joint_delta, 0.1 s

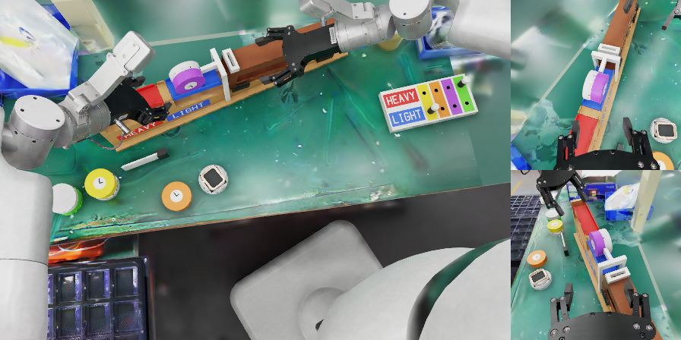R joints 73 61 -91 -93 69 6 30, 504 -94 194, 39 82 -42, 90 -43 -1, 70. L joints -95 43 104 -74 -57 20 -49, 550 118 206, 23 -62 -75, -96 -24 -10, 60. Camera 192 124 948, 19 -12 -97, -53 -85 0

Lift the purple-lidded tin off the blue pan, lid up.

R500500500500500500500501 L499401500618550463403499
